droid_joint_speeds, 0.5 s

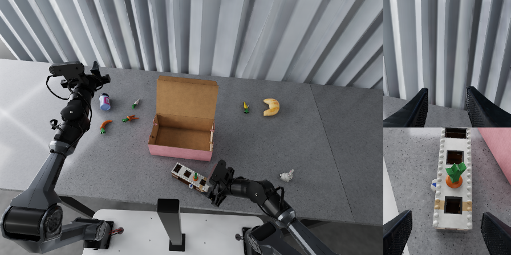R joints 31 54 -30 33 41 -54, 158 -109 81, 29 60 -75, 90 -44 -1, 70. L joints -4 80 -72 -86 -13 82, 449 316 358, 98 18 -2, 18 -98 5, 39. Camera -100 -31 834, 56 -1 -83, 3 -100 3

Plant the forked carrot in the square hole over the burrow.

[0.00, 0.00, 0.00, 0.01, 0.01, -0.01, 0.30, 0.03, 0.02, 0.01, -0.12, 0.07, 0.07, 0.60]
